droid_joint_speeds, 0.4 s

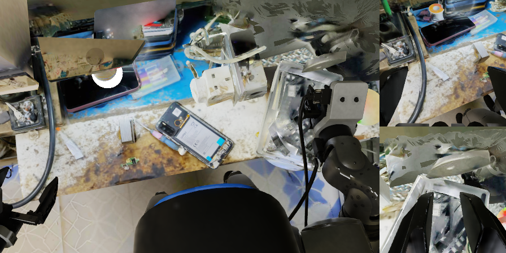R joints 3 -21 -37 -58 68 76 -33, 235 -245 144, 85 -17 -50, -18 -98 2, 25. L joints 16 39 74 -50 -13 76 -81, 163 274 181, 76 -32 -56, -36 -93 4, 82. Camera 107 17 707, 18 -3 -98, -17 -98 0

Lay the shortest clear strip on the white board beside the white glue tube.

[0.01, 0.09, 0.65, 0.31, -0.26, -0.41, -0.43, 0.70, 0.00, 0.00, 0.00, 0.00, 0.00, 0.00, 0.00, 0.00]
